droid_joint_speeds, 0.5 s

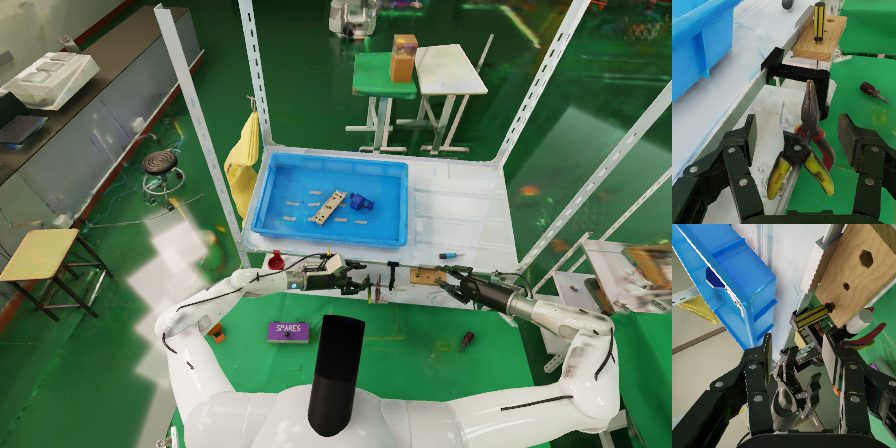R joints 125 -14 -110 41 -11 -80 101, 491 -331 338, 62 66 -43, -49 -10 -87, 41. L joints -100 52 81 -74 36 35 -7, 511 -108 276, 30 -90 -31, -95 -30 -5, 65. Camera -117 1 1281, 65 1 -76, 4 -100 3

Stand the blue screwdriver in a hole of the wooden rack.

[0.66, -0.31, 0.00, 0.00, -0.93, -0.14, -0.76, 0.56, 0.00, 0.00, 0.00, 0.00, 0.00, 0.00, 0.00, 0.31]
